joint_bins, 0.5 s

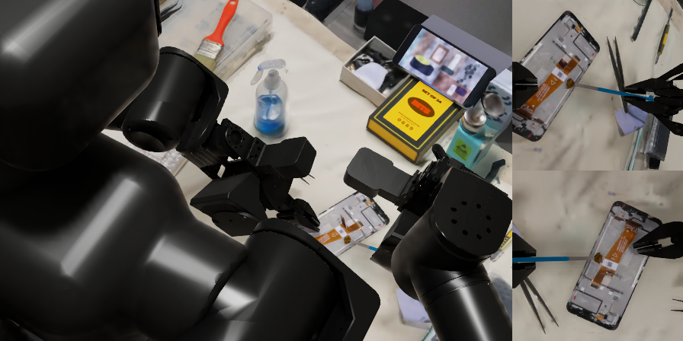R joints 12 -65 15 -136 22 48 80, 293 -300 58, -1 14 -99, 100 -3 -1, 4. L joints -30 21 -70 -117 36 61 -3, 281 -158 22, 12 -70 -70, -98 -17 0, 0. Camera -123 -300 952, 42 24 -87, 50 -86 0

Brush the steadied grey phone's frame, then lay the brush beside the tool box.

93 137 141 169 125 99 136 0 128 128 128 128 128 128 128 0
